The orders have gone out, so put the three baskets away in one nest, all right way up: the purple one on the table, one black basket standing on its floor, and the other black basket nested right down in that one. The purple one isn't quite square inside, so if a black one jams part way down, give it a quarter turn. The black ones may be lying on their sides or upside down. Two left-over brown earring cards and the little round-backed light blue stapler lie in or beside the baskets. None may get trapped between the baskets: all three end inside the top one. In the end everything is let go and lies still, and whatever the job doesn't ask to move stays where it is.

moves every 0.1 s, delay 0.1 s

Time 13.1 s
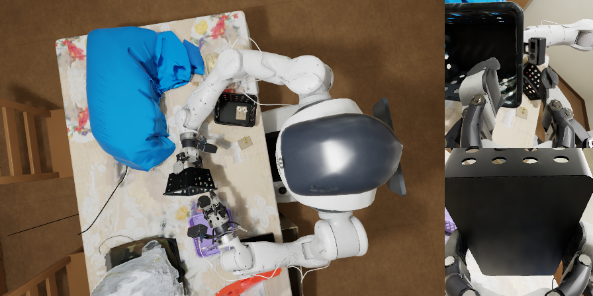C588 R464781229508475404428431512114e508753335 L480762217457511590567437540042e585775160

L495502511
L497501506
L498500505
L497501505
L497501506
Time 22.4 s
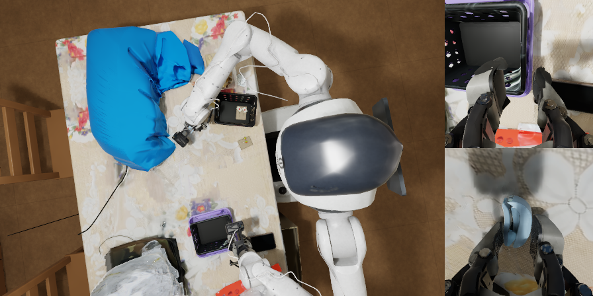C588 R461834287487598485424500565032e514743354 L508804168474592529595519525028e593717120

R501489501
R501476501
R497467499
R495465498
R496478498e502498503
R496490499e502503501
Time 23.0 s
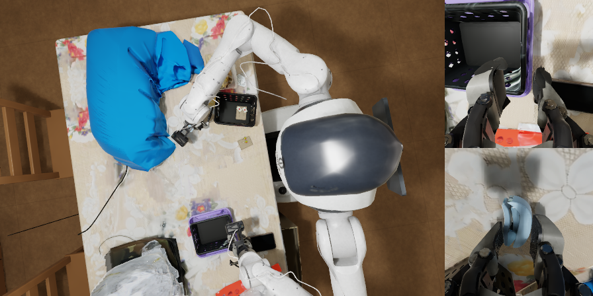C588 R462824288488598485424500565032e514740356 L508804168474592529595519525028e593717120

R500498499
R499498499
R498498499
R498498500
hold
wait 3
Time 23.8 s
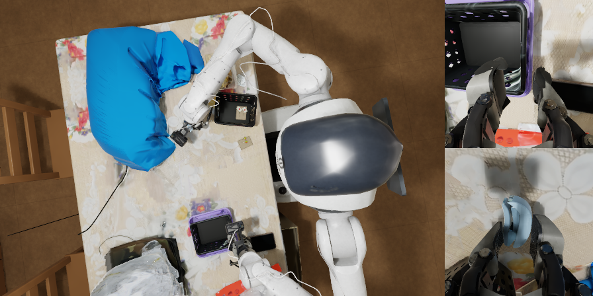C588 R461822287487598485424500565032e517739359 L508804168474592529595519525028e593717120

R514481505500494500490
R528462511500489500490
R536458515500485501490
R541463516500483501490
R539475515500484500490
R534485514499486500490
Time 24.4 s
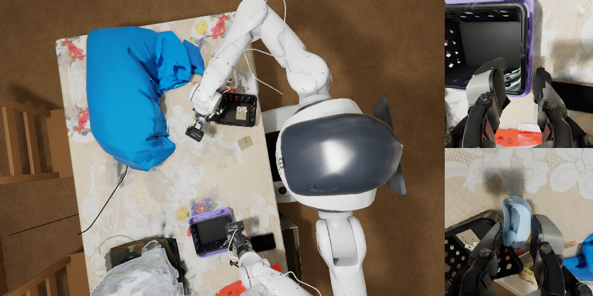C588 R479806294491598482410500543032e526731369 L508804168474592529595519525028e593717120

R532490513499487500490
R533497513500487500490
R534504513500487500490
R535507512500488499490
R531515511500489499490
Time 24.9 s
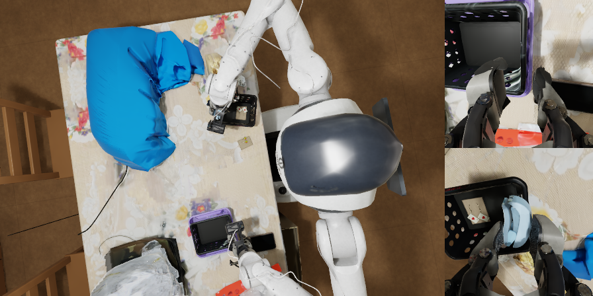C588 R493804300495598481403499523032e536726377 L508804168474592529595519525028e593717120

R528523510500490499490
R526525509500492499490
R517529505500496498490
R508535501
R504526500
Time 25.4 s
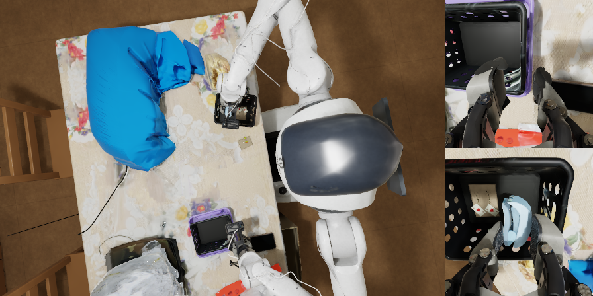C588 R502815304497598480400499509032e542724379 L508804168474592529595519525028e593717120

R505526499
R502532499
R504525499
R504519500
R502519499
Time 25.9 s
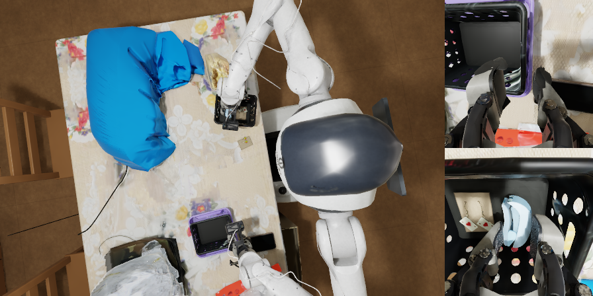C588 R503828304498598480400500509032e539729377 L508804168474592529595519525028e593717120

R503514499499500500523e501509498
R503505499499500500523e503506500
R502501499500500499519
hold
hold
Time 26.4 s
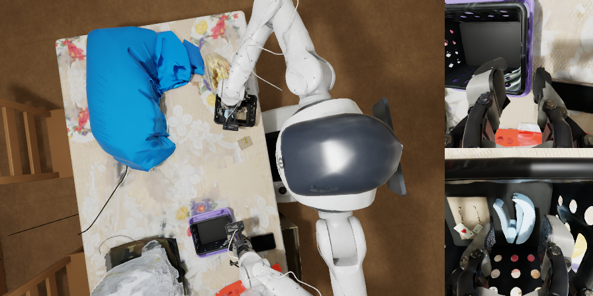C588 R503832304498598480400500509054e539731376 L508804168474592529595519525028e593717120

hold
hold
R500485499
R500470499
R498461500
R498461500
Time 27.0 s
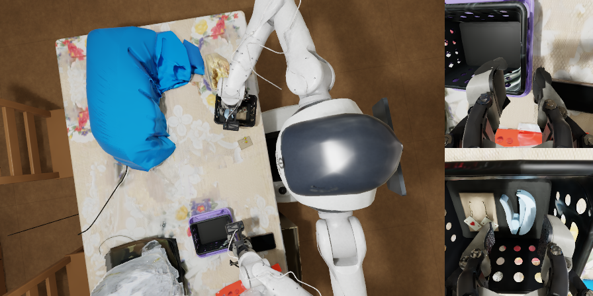C588 R504825304499598480400501509054e540729377 L508804168474592529595519525028e593717120

R497461500
R497461500
R497476500
R497491500
hold
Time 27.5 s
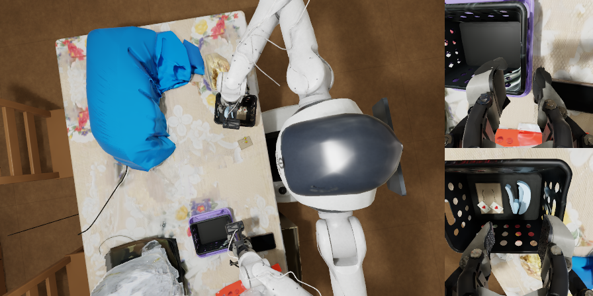C588 R503809304498598480400500509054e543724379 L508804168474592529595519525028e593717120

hold
hold
R507500488502494501532
R514501474504489501532
R513501473503490500521
R513501474503489500505
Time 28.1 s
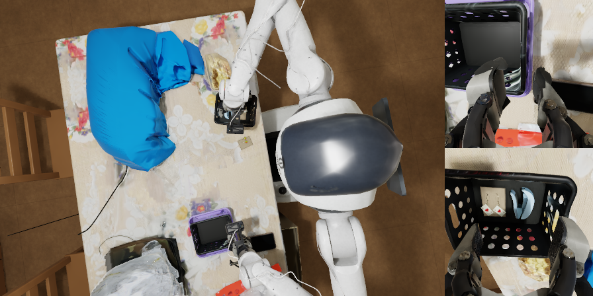C588 R507809297499599484400499499085e537729376 L508804168474592529595519525028e593717120

R515501471504487501500
R514501474502490501500
R514502474503490501500
R516504472505488501500
R514503474503489500500
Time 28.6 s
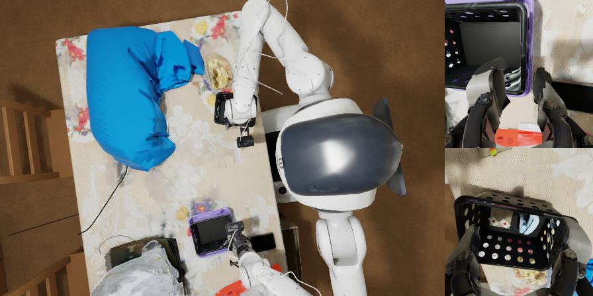C588 R512810286499600491402497482086e527737368 L508804168474592529595519525028e593717120

R514507476503490500500
R516511474505489500500e469510465
R517511475504490500500e470504466
R512516481503491501500
R511522484503492501500
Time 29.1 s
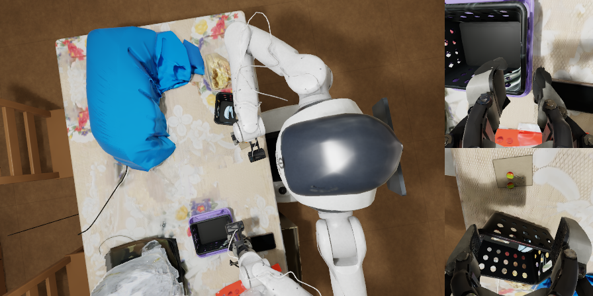C588 R519814273499600497406498465086e513744353 L508804168474592529595519525028e593717120

R512521486503494500500
R509519491502497499500e486497481
R505518496e487490487
R499515500
R500513499
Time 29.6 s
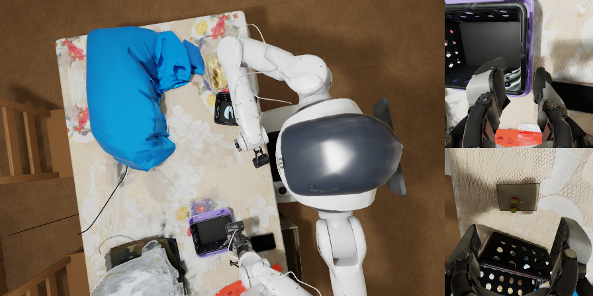C588 R523823268500600500409500459086e508746343 L508804168474592529595519525028e593717120

R502511498
R503509499e489489491
R503507499e487485490
R498506500
R500507500
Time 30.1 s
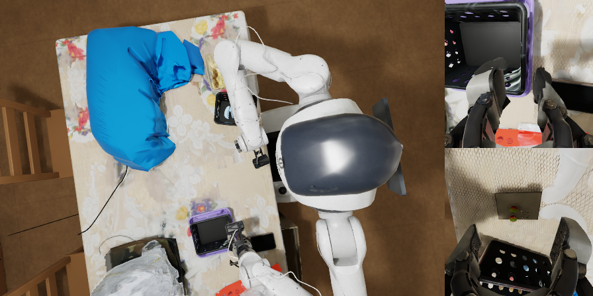C588 R523828267500600500409500459086e505743340 L508804168474592529595519525028e593717120

R501507500
R502505500e492490492
R501503499e491489492
R498501500
hold
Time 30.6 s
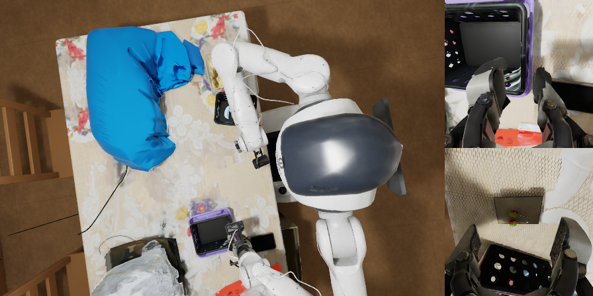C588 R523830267500600500409500458086e503741338 L508804168474592529595519525028e593717120

hold
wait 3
R500502501
R500504501
R501505501
R501506501e495494494
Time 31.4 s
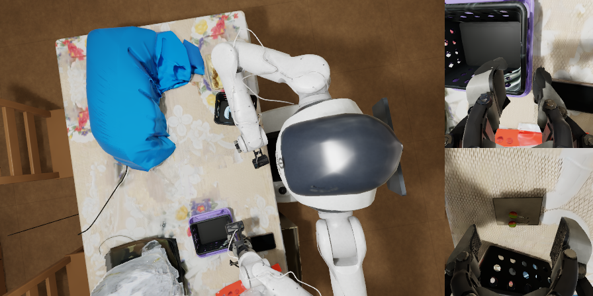C588 R523831267499600500409499458086e502741337 L508804168474592529595519525028e593717120

R502506501e494493492
R499505502
R500505501
R500506500500501500500
R502506501
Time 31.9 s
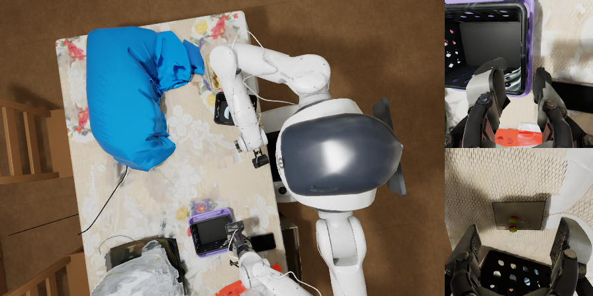C588 R523833268499600500409499459086e501740336 L508804168474592529595519525028e593717120

R502506501e497497494
R502506501e496496493
R500505501
R500504501
R500503500
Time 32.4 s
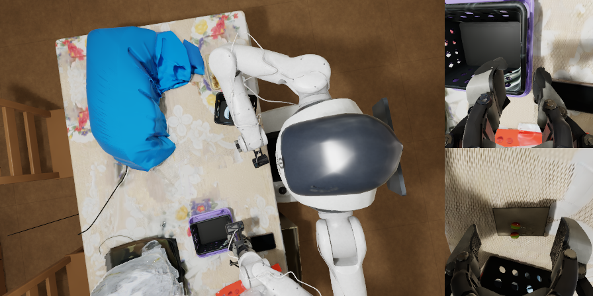C588 R524836268500600500409500459086e500739334 L508804168474592529595519525028e593717120

R501503500
R501503500
R501503501
R501504501
R501504500e498498495
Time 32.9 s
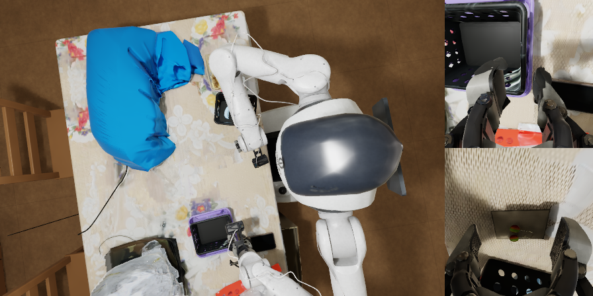C588 R524838268499600500409499459086e500740334 L508804168474592529595519525028e593717120

R501503500e497497495
R499502500
R499503501
R500500500
hold
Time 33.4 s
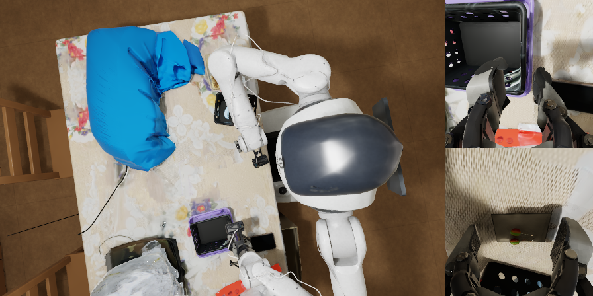C588 R524838268500600500409500459087e500739332 L508804168474592529595519525028e593717120

R500499500
hold
R500498501500500500460
R500497501500500500460
R498498501500500500472
R498498501500500500490
R499488501500501500491
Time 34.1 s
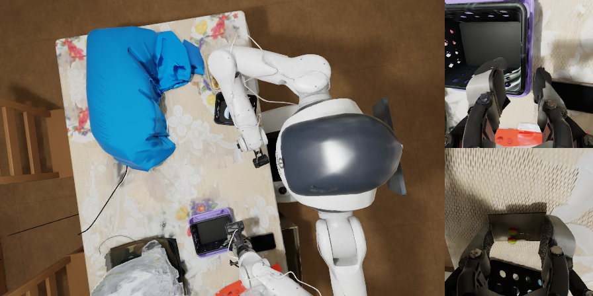C588 R524837268500600500409500459055e500738333 L508804168474592529595519525028e593717120

R500478501500501500491
R498467500500501501491
R498460500
R498474499
R498491499
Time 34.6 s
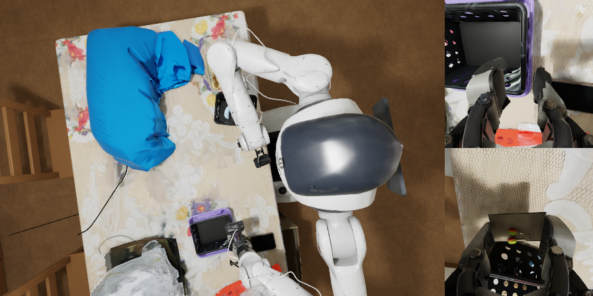C588 R525825268500600500408500460055e499732336 L508804168474592529595519525028e593717120

hold
hold
R494481511499508497490
R488463522497515495490
R482467528497514496490
R484480530497511497490
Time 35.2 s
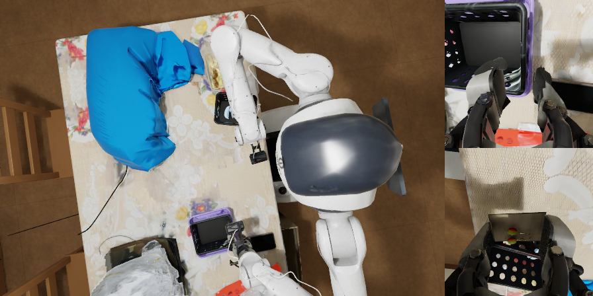C588 R522815274505600498404504472055e503727347 L508804168474592529595519525028e593717120

R487488526498509498490
R488494528498508498490
R488499531498507498490
R487501535499507498490
R492501522500504498490
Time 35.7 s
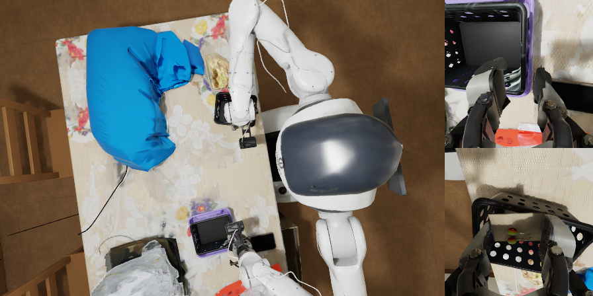C588 R516811289509599493401507485055e518721366 L508804168474592529595519525028e593717120

R491503523500505499490
R491504529499506499490
R490505530500507499490
R499515518502504501490
R506526510505502503490
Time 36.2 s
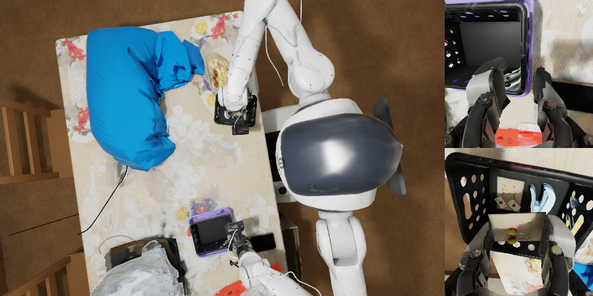C588 R510814303507599493400507494055e529721373 L508804168474592529595519525028e593717120

R514532504506501502490
R515533500506500503490
R512529499504499501490
R509524500
R503513501500500499514e500509498
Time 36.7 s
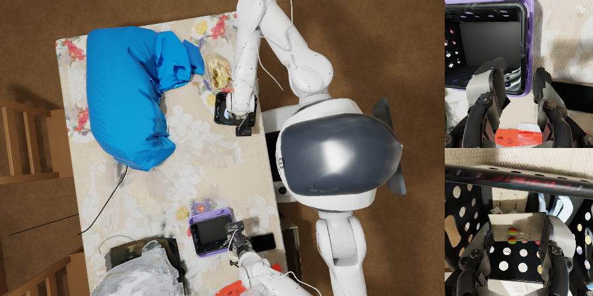C588 R515827304503600501400503496055e524725370 L508804168474592529595519525028e593717120

R502505501500500500514e503506501
R501501500500500500510
hold
hold
hold
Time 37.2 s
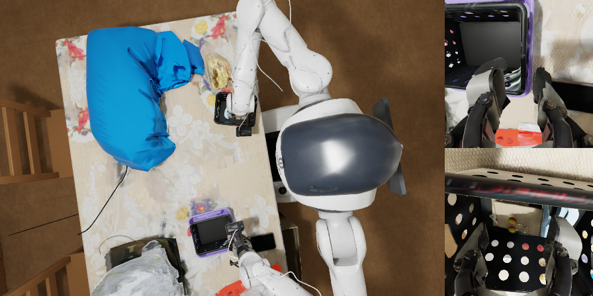C588 R515829304503600501400503496067e525726370 L508804168474592529595519525028e593717120

hold
R498483500499500499500
R495467500497500498500
R486457499493500497500
R481455500490500496500
R483466501486502501468
R489480501483503505469
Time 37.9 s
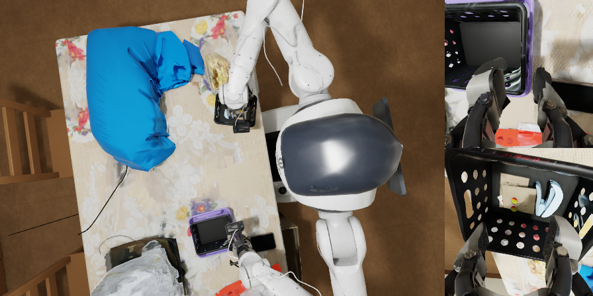C588 R512813304510599489401510493062e535721376 L508804168474592529595519525028e593717120

R499488501482503505480
R500491502482503505495
R503492502482503505500
R506494503482504504500
R510495503482504504500
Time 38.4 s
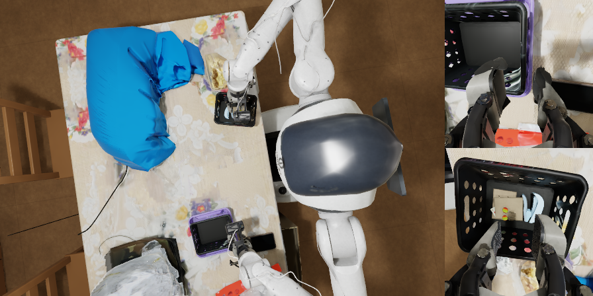C588 R511807303500590457400498495036e560719382 L508804168474592529595519525028e593717120

R512496504482503505500e540486498
R516497504482503504500e535483496
R520499506483503503500
R527500506483504504500
R531501506483503504500
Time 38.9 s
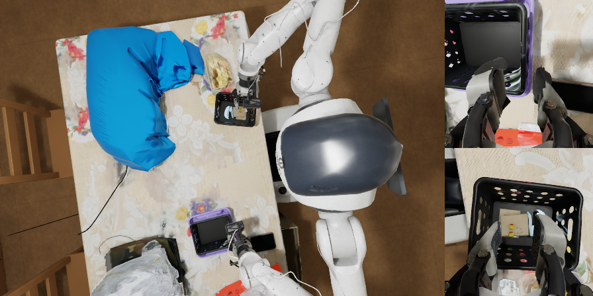C588 R517804304489571430401487501036e579714381 L508804168474592529595519525028e593717120

R523502505489502501500e512489496
R518503505494502500500e504490498
R519502502494501501500
R519502503495501500500
R516502503496501500500
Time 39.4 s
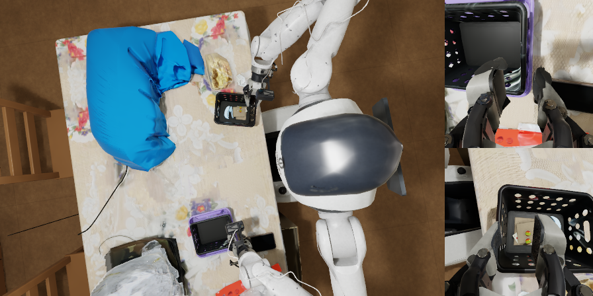C588 R528804306485557419402483507036e587709379 L508804168474592529595519525028e593717120

R512501502496501501500
R510502502497501500500
R508501501498501500500
R507501501498500500500
R507500501497500500500
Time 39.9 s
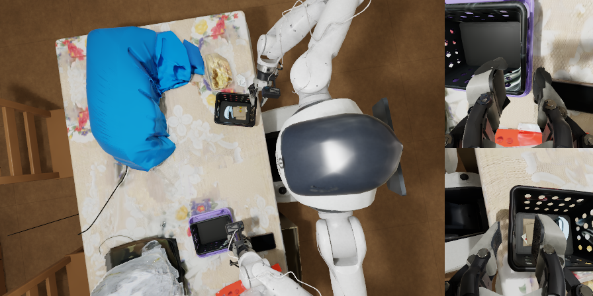C588 R533804306483552416402482509036e589708378 L508804168474592529595519525028e593717120

R507501501
R507501500498500500500
R505500500
R502500501
R501500500
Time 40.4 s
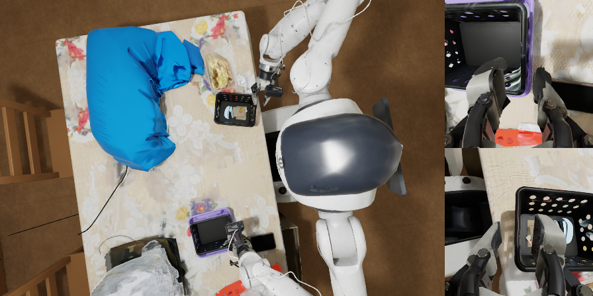C588 R535804306483550415402482509036e587709379 L508804168474592529595519525028e593717120

hold
R500510495
R499520490499501500500
R498522488
R498520489
R497518490
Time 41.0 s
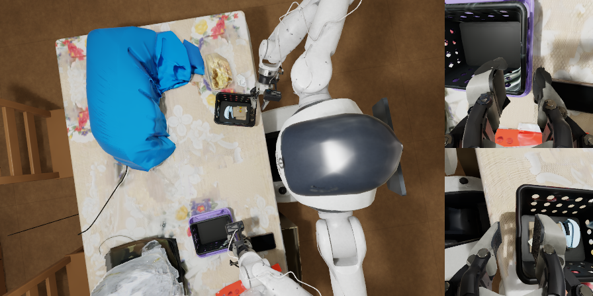C588 R534811303482549415402482510036e582713381 L508804168474592529595519525028e593717120

R497517490
R499510494
R500504498500500500464e489501502
R500501500500500500464e494499501
R501501500500499500477
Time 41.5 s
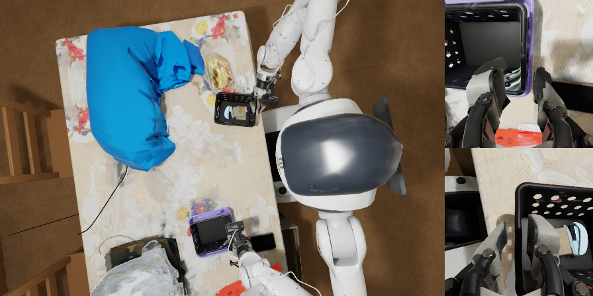C588 R533816300482549415402482511013e574717382 L508804168474592529595519525028e593717120

hold
hold
hold
hold
R501496501
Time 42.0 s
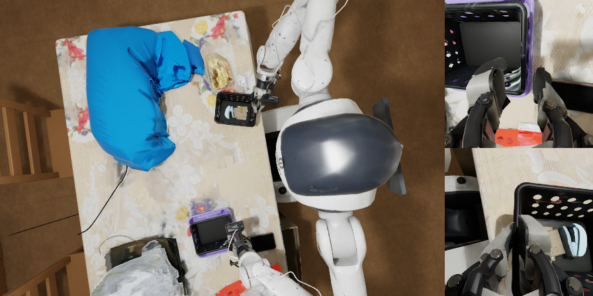C588 R533816300482549415402481510003e574716382 L508804168474592529595519525028e593717120

R501491500
R500482500
R498475499
R497482499
R497492499
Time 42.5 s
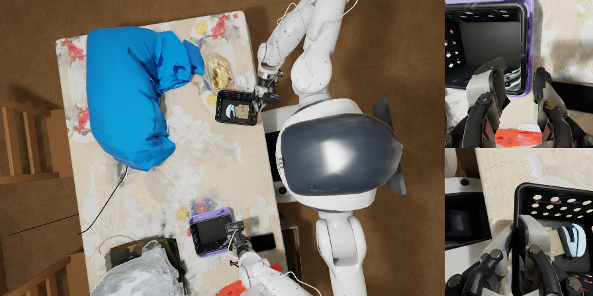C588 R534810301483549415402482510003e580713381 L508804168474592529595519525028e593717120

R499497499
R499498498
R499498498
R499498498
R499498499
R499499499
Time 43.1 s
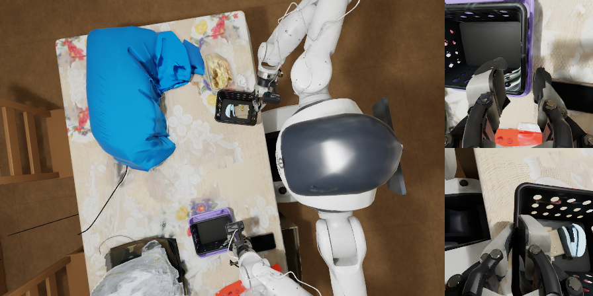C588 R534809300482549415402482510003e581713381 L508804168474592529595519525028e592715120

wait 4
R493495487 L500494495
R486491475500499500498 L499487490
R483489468499497500498 L499483485
R488493478 L501489489
R488493478500498501498 L503493487
R485493474501498500498 L501490487
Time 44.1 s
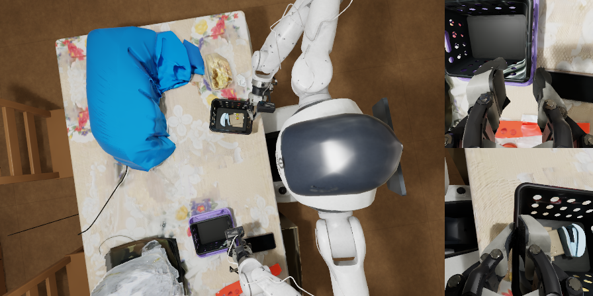C588 R527806290484549414402482508003e574716382 L508798165474592529595519525028e588699120

R484489468499497500498 L499487483
R490493478e472504501 L499491488
R490494478500497501498e469503500 L499493488
R487495473501497500498 L500492486
R485491467500497500498 L500491482
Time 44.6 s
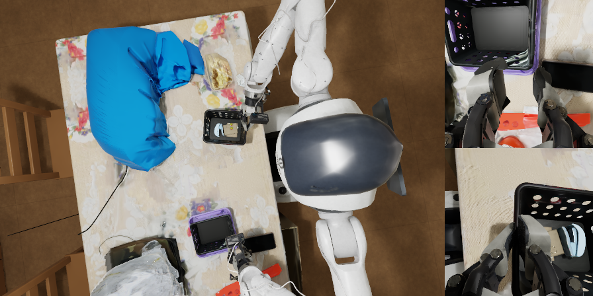C588 R520802277486549414402482505003e560719382 L508794159474592529595518525028e587689122

R490494478 L500494487
R490494478500497501498 L500495488
R487495473 L500494487
R485493467500497501498 L499493484
R491495478500497501498 L499495489
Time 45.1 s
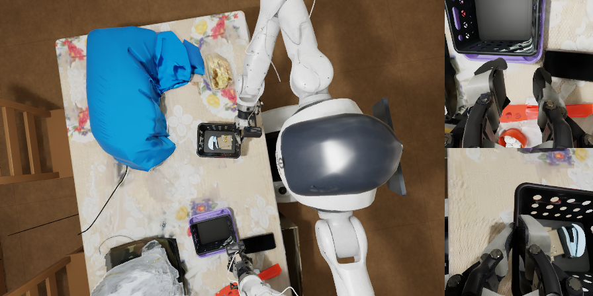C588 R514799263489549413402482502003e542722379 L508790153475592529595518525028e587684124

R490495477500497501498 L500496489
R487496472500498500498 L501496488
R486493466500497501498e466510480 L500495485
R491496478e480508487 L500496490
R493496476500498501498 L500496490
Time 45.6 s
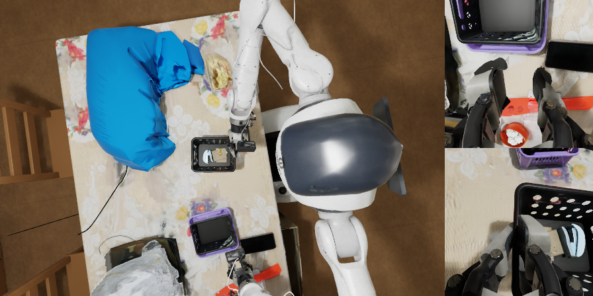C588 R508796249493548413402482498003e525725371 L508788147474592529595519525028e588681125

R491497471500497500498 L500496490e497491504
R489494464499497501498 L500495487e496490504
R492497477 L500497491
R495497476500498501498 L500498492
R493497470501497500498 L501497491
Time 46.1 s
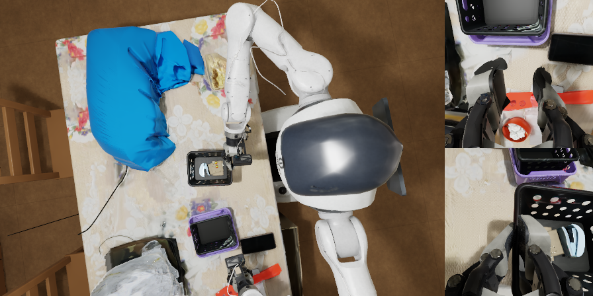C588 R505794236495548412402481495003e514727361 L508786143474592529595519525028e587678127

R492494463500497500498e480513473 L501496489
R494496476e490512483 L500497492e496492504
R497497476499498500498 L500498493e494491504
R497498469500497500498 L500498492
R497496462500497501498 L500497491
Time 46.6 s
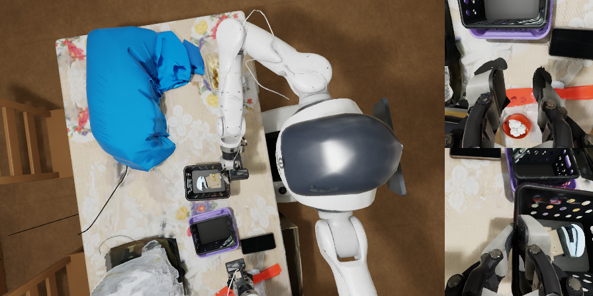C588 R502792220500547412402481490003e505732349 L508784139474592529595519525028e586676128

R498498475 L500498494
R499498476500498500498e493511480 L501498495
R499499469e493513474 L500497494
R500496462499497500498 L500497493e494492504
R500497475 L500498495e493492504
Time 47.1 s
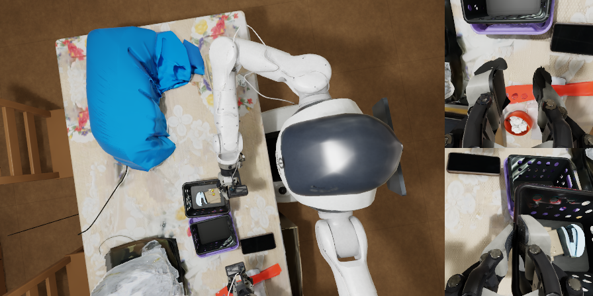C588 R502791206503547412403481487003e500735337 L508783137474592529595519525028e586675128

R500498475 L501500495
R502499469500498500498 L500499496
R505498462500497500498 L500498495
R501499475e500511478 L500499497
R503499475500498500498e502513479 L500499497e495495503
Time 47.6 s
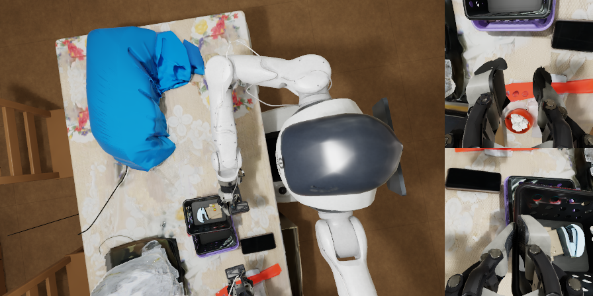C588 R503790191506547412403481483003e497738322 L508782135474592529595519525028e585673129

R504501469500498500498 L500499497e494494504
R506500463499497500498 L500499496
R504500475 L500499497
R503502476500499500498
R504505470500498500498
